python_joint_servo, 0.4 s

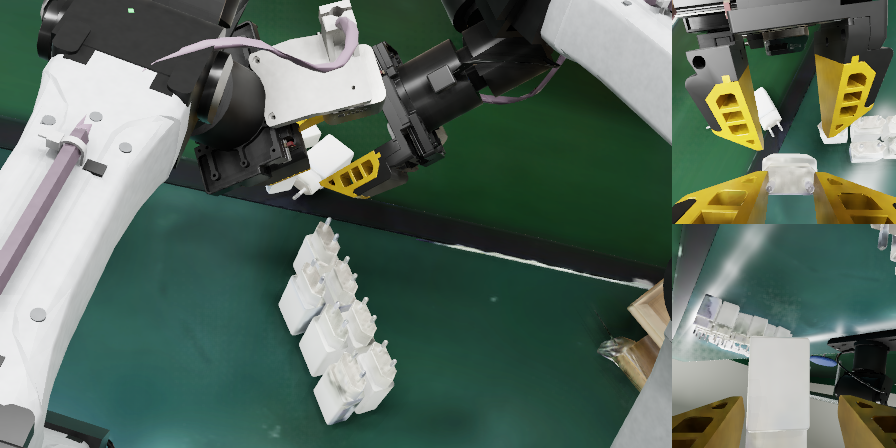R joints 24 109 93 -71 -46 74, 288 53 174, -26 68 -68, -78 -56 -27, 46. L joints -9 60 55 -46 29 51, 259 90 216, 48 -55 -68, -87 -42 -27, 21. Camera -173 159 704, 58 -18 -79, 6 -96 27
right.servo_j([0.426, 1.896, 1.625, -1.236, -0.810, 1.283])
right.gripper.move(0.046)
left.servo_j([-0.149, 1.039, 0.955, -0.807, 0.504, 0.898])
left.gripper.move(0.021)

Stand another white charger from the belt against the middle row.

right.servo_j([0.394, 1.896, 1.773, -1.349, -0.650, 1.203])
right.gripper.move(0.040)
left.servo_j([-0.029, 1.176, 0.895, -0.827, 0.561, 1.001])
left.gripper.move(0.000)
